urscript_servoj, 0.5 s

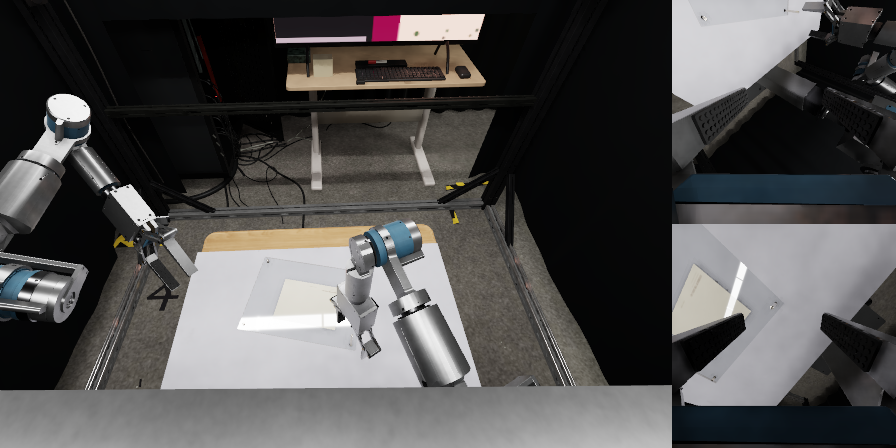R joints 122 -114 -105 -69 -12 107 81, 336 -41 106, 0 0 -100, -85 -53 0, 93. L joints -137 -76 104 -54 -72 127 -4, 378 303 301, -56 -59 -58, -10 -65 75, 93. Torso joints 83. Base. Camera 51 1 872, 64 0 -77, -1 -100 0
servoj([2.1373, -1.9968, -1.8374, -1.1977, -0.2035, 1.8666, 1.4181]) # right
rq_move(1) # right
servoj([-2.3893, -1.3303, 1.8237, -0.9468, -1.2492, 2.2214, -0.0643]) # left
rq_move(2) # left
set_torso([0.083])
set_base([0.000, 0.000, 0.0000])

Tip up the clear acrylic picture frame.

servoj([2.1911, -1.9139, -1.9138, -1.0454, -0.0602, 1.7345, 1.4782]) # right
rq_move(181) # right
set_base([0.000, 0.000, 0.0001])
